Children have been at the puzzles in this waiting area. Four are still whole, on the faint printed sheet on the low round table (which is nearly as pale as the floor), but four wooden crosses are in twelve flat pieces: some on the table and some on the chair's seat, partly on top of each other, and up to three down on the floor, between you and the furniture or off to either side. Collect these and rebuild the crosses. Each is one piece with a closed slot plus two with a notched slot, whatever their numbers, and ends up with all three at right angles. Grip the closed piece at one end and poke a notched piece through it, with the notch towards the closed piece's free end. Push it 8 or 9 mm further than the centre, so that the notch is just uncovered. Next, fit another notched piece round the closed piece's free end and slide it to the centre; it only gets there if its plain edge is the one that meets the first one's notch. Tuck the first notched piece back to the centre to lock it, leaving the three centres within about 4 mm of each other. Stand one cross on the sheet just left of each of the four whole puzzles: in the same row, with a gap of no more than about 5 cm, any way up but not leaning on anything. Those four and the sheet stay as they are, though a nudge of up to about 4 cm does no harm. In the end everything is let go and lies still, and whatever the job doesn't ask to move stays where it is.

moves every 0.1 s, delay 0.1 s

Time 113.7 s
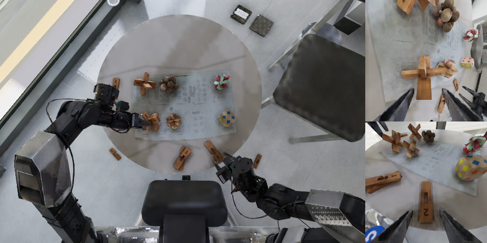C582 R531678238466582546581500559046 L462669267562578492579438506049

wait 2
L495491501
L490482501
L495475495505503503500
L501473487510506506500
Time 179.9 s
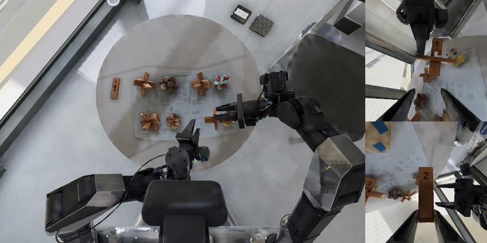C582 R521643274407536497487458410024 L504649267529548583534576444045

R495503494510493499490 L460494515496490492500
R496503494511493499490 L459495516496490491500
R496502494510493500490 L460495516496490491500
R496502495510493499490 L459496516496489492500
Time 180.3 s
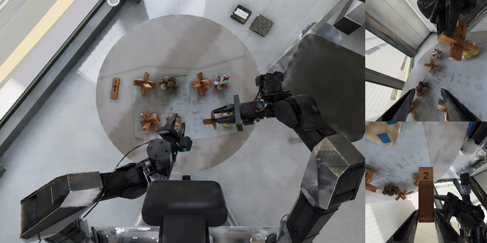C582 R520644272408538493496472404025 L491648273525551583550566444045

R496503495511492499490 L459497517496489492500
R496502494510492499490 L461498516496490492500
R496503494510493499490 L460500516496489492500
R495502494510493499490 L459502516496489492500
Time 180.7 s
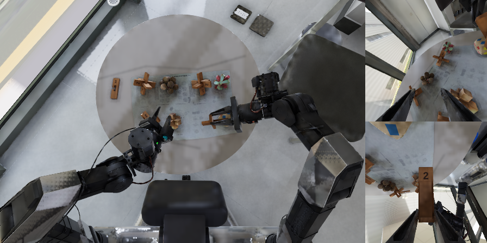C582 R518645270409541489506488401024 L478649278521554582564556447045

R496502494510493499490 L460503516496490492500
R496502494510492499490 L460505516496489492500
R496502494511492499490 L459506516496488492500
R496502495510493500490 L461507516496489493500
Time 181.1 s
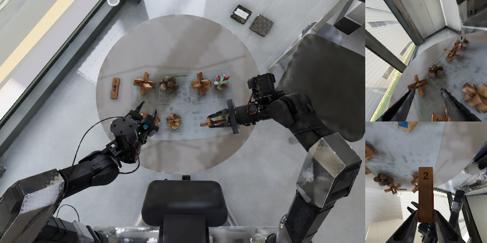C582 R517645267412545486517503402025 L465652284518557580577543452045

R496502494510493500490 L461508516496490493500
R496503493511492499490 L461509517496489493500
R496502493510492499490 L462510516496489493500
R496501493510493499490 L463513516496489493500
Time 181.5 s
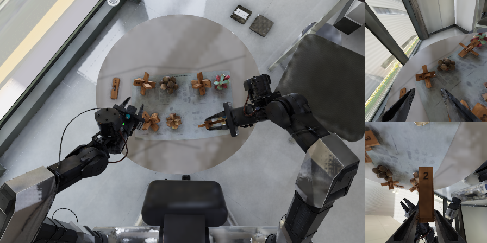C582 R515646265414548483528517405025 L452656289515561578586531460045

R496502494511493499490 L463516516495489493500
R496501493510493499490 L464517515495489493500
R496500494511493500490 L464519515495489493500
R496500494512492500490 L465521515495489493500
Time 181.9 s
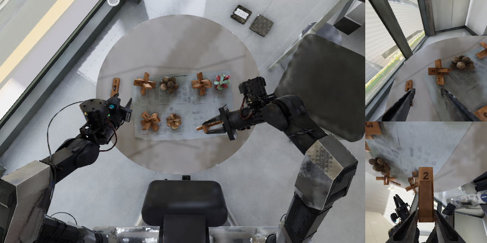C582 R514648262416552482537530412025 L441661295513564576594517470045

R497500494511492499490 L466522514494490493500
R497500494510493499490 L468524513494490493500
R497499495509494500490 L470523512495491494500
R497499495508494500490 L475522509495492495500
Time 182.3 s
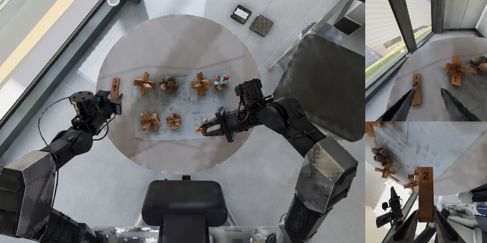C582 R512648260419555481547541422025 L430668300511568573598505481045

R498499496507495500490 L479519507496493496500
R499499497504497500490 L487512505498496498500
R499499498505498500490 L492512503498497499500
R499500498506497499490 L495512502
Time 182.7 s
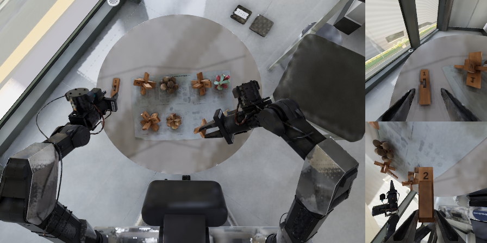C582 R512649259420557481551547428025 L425673302509570571599501487045

R499499497506496499490 L496512501
R498499497505497500490 L497512500
R498500498504498500490 L497510500499499499500
R499499498504497500490 L497511500
